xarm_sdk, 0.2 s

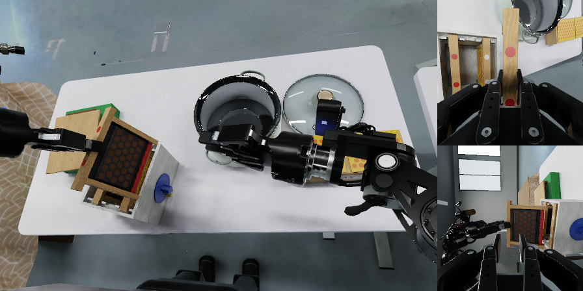R 336 -92 338, 22 97 -12, -1 -12 -99, 30. L 329 149 316, 20 -47 -86, -12 -88 45, 21. Camera 166 -195 726, 38 20 -90, 10 -98 -18
right.set_servo_cartesian([336.3, -91.6, 337.9, -96.6, -1.1, -12.7])
right.set_gripper_position(295)
left.set_servo_cartesian([329.0, 149.2, 316.3, 152.4, -13.6, -0.8])
left.set_gripper_position(202)

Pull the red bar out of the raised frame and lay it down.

right.set_servo_cartesian([336.4, -91.6, 338.1, -96.6, -1.1, -12.8])
right.set_gripper_position(292)
left.set_servo_cartesian([330.5, 136.6, 316.7, 138.4, -11.4, 3.8])
left.set_gripper_position(0)
